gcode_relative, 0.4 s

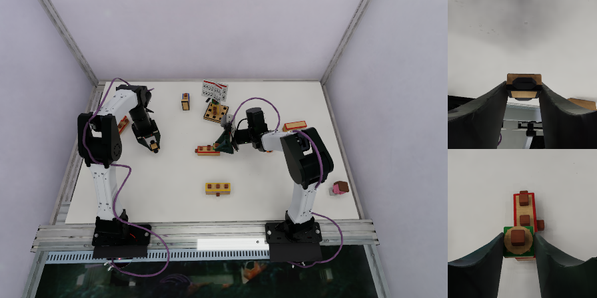R 333 -34 77, 3 96 -29, 100 -5 -7, 31. L 343 226 53, -22 -10 -97, 41 -91 0, 31. Camera -154 -36 928, 48 -3 -88, -2 -100 2

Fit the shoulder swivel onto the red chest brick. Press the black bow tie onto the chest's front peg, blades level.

T1 G91 G1 X-0.2 Y0.3 Z0.1 A0.0 B-0.1 C0.3 S0.0
T2 G91 G1 X0.0 Y0.0 Z0.0 A0.0 B0.0 C0.0 S0.0
